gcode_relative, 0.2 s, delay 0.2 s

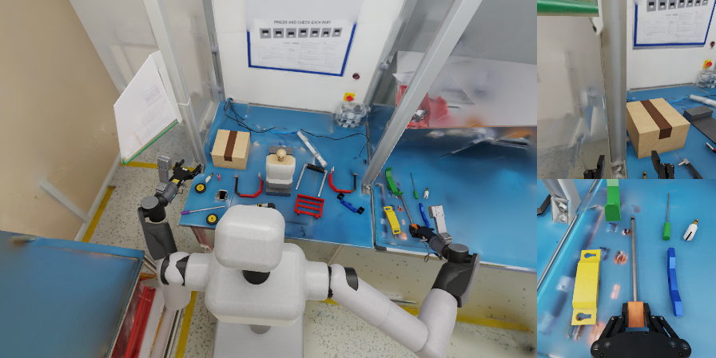R 320 -623 18, 68 12 -73, 17 -99 0, 22. L 469 325 152, 93 -26 -27, -26 -97 2, 70. Camera -199 -34 1173, 52 3 -85, 7 -100 1

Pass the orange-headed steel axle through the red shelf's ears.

T1 G91 G1 X-0.3 Y0.7 Z4.8 A0.0 B0.1 C-0.1 S0.0
